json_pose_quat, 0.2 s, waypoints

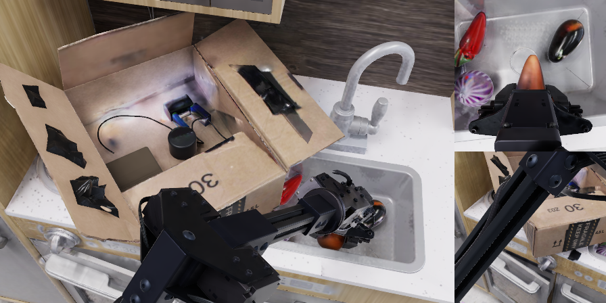R 374 -228 -4, 25 -1 -97, -6 -100 0, 39. Camera 27 -161 624, 58 15 -80, 26 -97 0
{"arm": {"position": [0.374, -0.228, -0.004], "rotation": [0.002, 0.992, -0.031, 0.126], "gripper": 0.039}}

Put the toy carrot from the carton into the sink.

{"arm": {"position": [0.385, -0.224, -0.018], "rotation": [0.004, 0.990, -0.023, 0.139], "gripper": 0.000}}
